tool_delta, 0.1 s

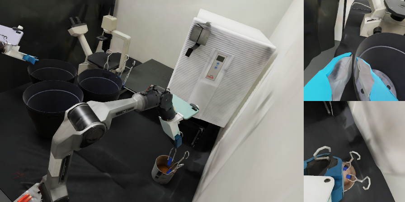R 283 601 615, 57 80 19, 57 -22 -79, 5. L -463 600 1018, 39 48 78, 92 -19 -34, 1. Camera 775, 16 55 82, 96 -28 0

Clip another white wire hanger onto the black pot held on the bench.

R517497461499503493495 L500500500500500500499
